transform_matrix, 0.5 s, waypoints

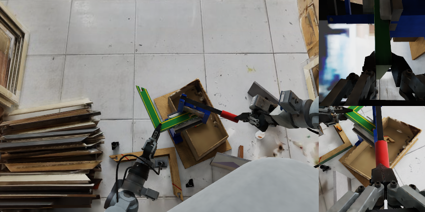R 274 -357 231, 49 40 -78, 62 -79 -2, 0. L 401 -145 120, 60 -80 0, 0 0 -100, 20. Camera 105 27 1190, 32 -18 -93, -50 -87 0
right matrix: 0.616 0.619 0.487 0.274 0.473 -0.785 0.399 -0.357 0.629 -0.015 -0.777 0.231; gripper: 0.000
left matrix: -0.801 0.001 0.598 0.401 -0.598 0.003 -0.801 -0.145 -0.002 -1.000 -0.002 0.120; gripper: 0.020

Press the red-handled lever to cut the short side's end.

right matrix: 0.591 0.621 0.515 0.309 0.472 -0.784 0.403 -0.342 0.654 0.004 -0.757 0.337
left matrix: -0.801 0.001 0.599 0.401 -0.599 0.002 -0.801 -0.145 -0.002 -1.000 -0.001 0.120; gripper: 0.000
